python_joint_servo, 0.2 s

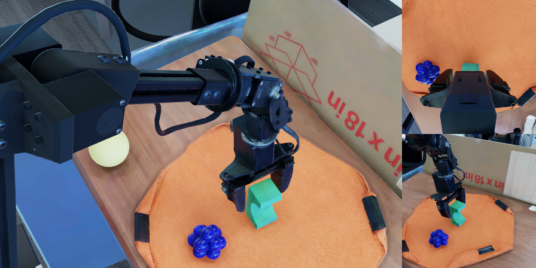R joints 13 18 19 -7 57 -72, 307 39 48, -3 -15 -99, 100 -3 -2, 55. Camera 71 -219 580, 33 54 -78, 86 -52 0
arm.servo_j([0.225, 0.305, 0.334, -0.122, 0.991, -1.263])
arm.gripper.move(0.055)

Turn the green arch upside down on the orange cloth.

arm.servo_j([0.074, 0.259, 0.378, 0.156, 0.931, -1.542])
arm.gripper.move(0.056)
